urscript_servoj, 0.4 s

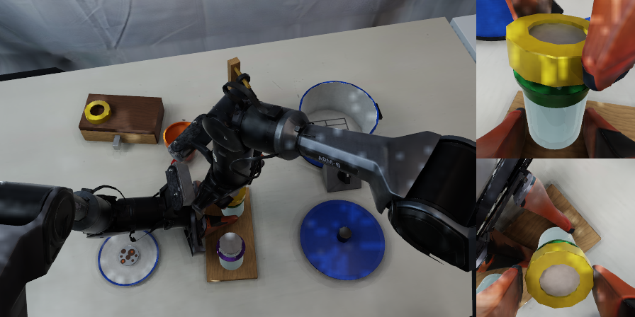R joints 43 118 -90 -1 64 4, 316 -19 95, 6 1 -100, 62 -79 3, 49. L joints -10 137 -58 76 -66 -18, 316 -8 25, 4 -94 -34, -100 -4 -1, 41. Camera -9 39 743, 50 -11 -86, -21 -98 0
servoj([0.7422, 2.0656, -1.5779, -0.0135, 1.1158, 0.0697]) # right
rq_move(129) # right
servoj([-0.1815, 2.3958, -1.0043, 1.3244, -1.1535, -0.3106]) # left
rq_move(149) # left

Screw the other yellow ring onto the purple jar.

servoj([0.7384, 2.0717, -1.5854, -0.0073, 1.1247, 0.0744]) # right
rq_move(87) # right
servoj([-0.1827, 2.3947, -0.9975, 1.3085, -1.1512, -0.3110]) # left
rq_move(87) # left
